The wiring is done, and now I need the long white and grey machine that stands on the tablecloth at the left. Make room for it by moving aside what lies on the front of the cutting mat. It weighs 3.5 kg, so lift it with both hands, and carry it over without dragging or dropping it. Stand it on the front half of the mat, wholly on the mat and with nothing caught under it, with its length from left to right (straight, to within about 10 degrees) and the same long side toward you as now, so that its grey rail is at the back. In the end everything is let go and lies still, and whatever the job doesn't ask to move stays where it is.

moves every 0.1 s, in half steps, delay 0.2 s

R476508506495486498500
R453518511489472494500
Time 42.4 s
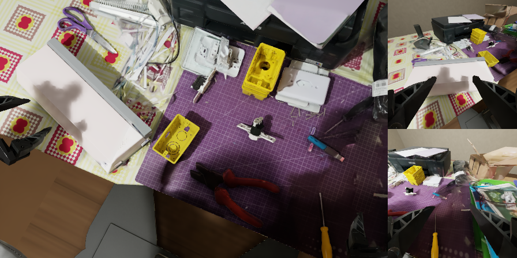C575 R591703258515558580598499482082e531688151 L421703310561559553566500425083e407685203

R425530517481458491500
R406536520476448490500
R398538521476444489500
R401538522476444489500
R399536523476442489500
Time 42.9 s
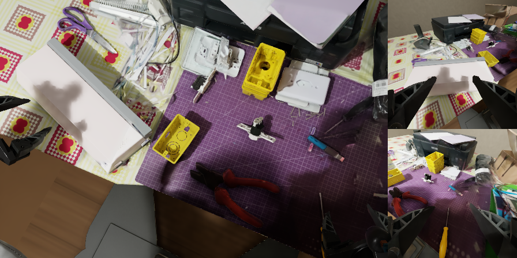C575 R572710263492571570597491521082e546684149 L421703310561559553566500425083e407685203

R404536523476444489500
R404534523477444488500
R404534523477444488500
R404534525477444488500
R405532527477444488500
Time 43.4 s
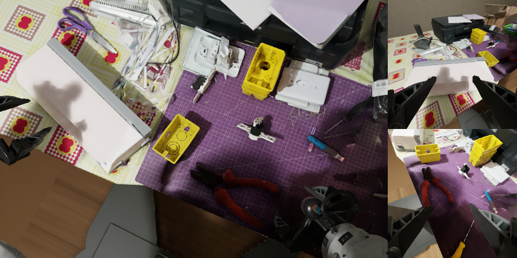C575 R546720268470586542573492568082e569678163 L421703310561559553566500425083e407685203

R422524522481454491500
R439518519486462493500
R469510513493480494500e515486557
R490502507499494498500e516484522
R504500500
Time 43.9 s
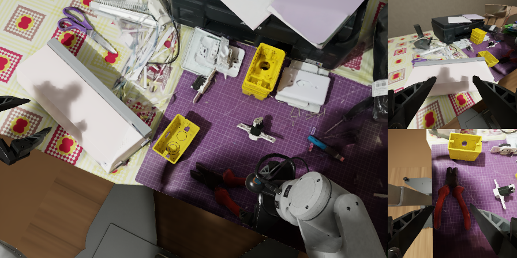C575 R529726272466592517545500589082e578677186 L421703310561559553566500425083e407685203

hold
hold
hold
Re520478507
Re538454512
R507500501e544444516
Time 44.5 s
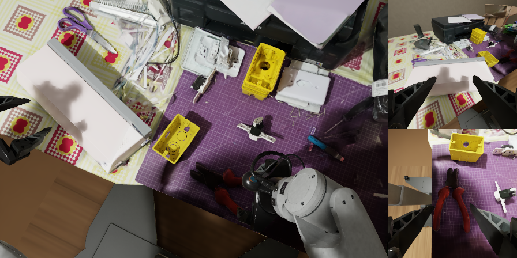C575 R528726272465592516543500590082e581673189 L421703310561559553566500425083e407685203

Re543438519
R508504499e543430521
R514506498e542422523
R516504497e541416524
R514504498e538412527
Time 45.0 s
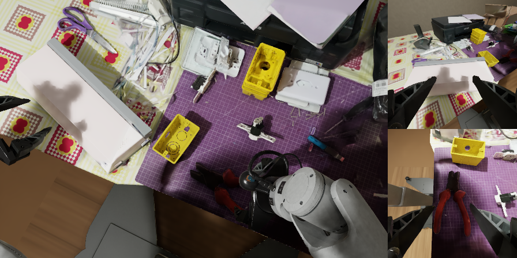C575 R527725272465592516542500591082e588663192 L421703310561559553566500425083e407685203

R512504497497506499500e534408529
R514504496497506499500e532400534
R516504497499506498500e527392538
R516504497499506498500e522388541
R519504499497508499500e516384543
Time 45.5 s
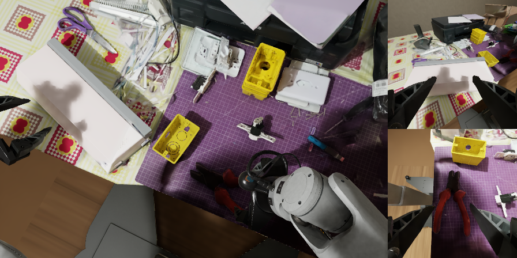C575 R526725272465592516540500592082e594649198 L421703310561559553566500425083e407685203

R523504499497510497500
R524504501498510496500
R519504499499510498500e508436518
R514504496498508501500e506438519
R521502498497508499500
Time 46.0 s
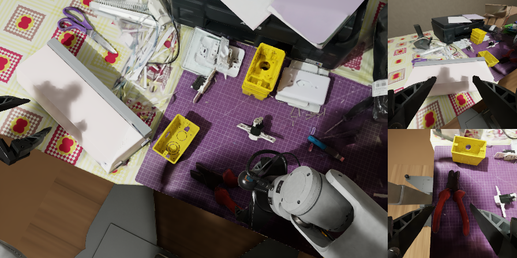C575 R526726272465592516540500592082e596641202 L421703310561559553566500425083e407685203

R524502501497512499500
R522504500499512498500
R514502498499508498500
R506504493
R506502498
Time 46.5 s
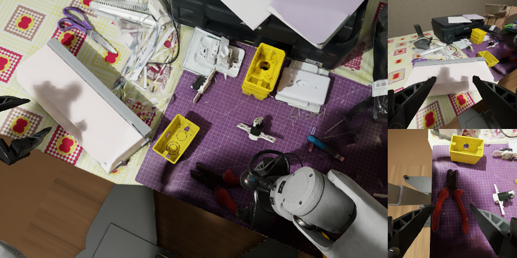C575 R528725273467593517543499590082e596635203 L421703310561559553566500425083e407685203

hold
hold
hold
hold
hold
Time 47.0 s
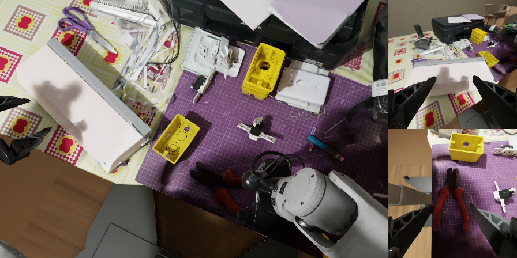C575 R529726272467593517544500590082e596635205 L421703310561559553566500425083e407685203

R484518503495496493500
R468534502491492484500
R467542499492492486500
R475540498493494490500
R488540498495496493500e483504537
R491536499e488502527
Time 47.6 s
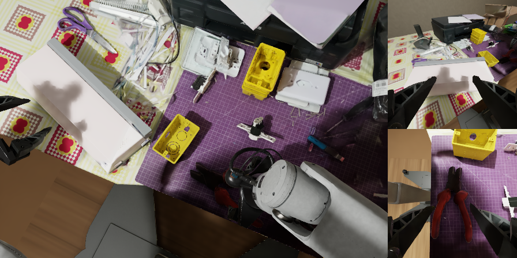C575 R524732273474596511540500592082e593637213 L421703310561559553566500425083e407685203

R500536500
R497534499
R498524494
R498510496
R497502499500500500476
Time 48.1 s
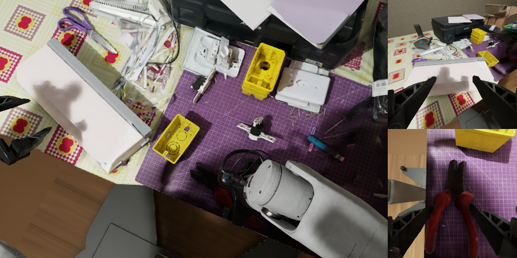C575 R523740273476597510539500592082e590639219 L421703310561559553566500425083e407685203

R497502499500500500476
R497502499500500500487
R497502497500500500490
R498502496500500500490
R498502496498500501490e498494505
